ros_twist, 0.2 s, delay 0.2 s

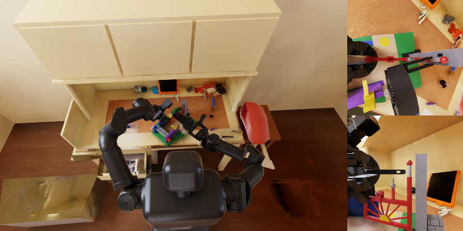R 562 3 174, 70 71 0, 0 0 -100, 10. L 561 50 106, 26 -41 -87, -85 -53 0, 7. Camera -165 36 1249, 55 -2 -83, -5 -100 -1

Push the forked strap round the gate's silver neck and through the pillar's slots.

right_twist: {linear: {x: 0.000, y: 0.000, z: 0.000}, angular: {x: 0.00, y: 0.00, z: 0.00}}
right_gripper: {position: 0.000}
left_twist: {linear: {x: 0.000, y: 0.000, z: 0.000}, angular: {x: 0.00, y: 0.00, z: 0.00}}
left_gripper: {position: 0.000}
